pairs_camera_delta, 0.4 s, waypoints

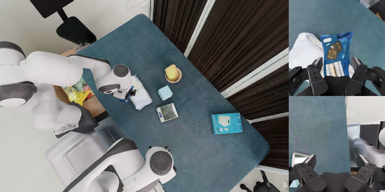R 45 285 828, -1 27 96, -85 50 -15, 85. L -118 -18 1122, -3 31 95, -96 -29 7, 62. Camera 1189, 0 -28 -96

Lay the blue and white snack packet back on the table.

L: position x=-116 y=-54 z=+16 rotation rx=+1.5 ry=+1.7 rz=+0.0 grip=-1
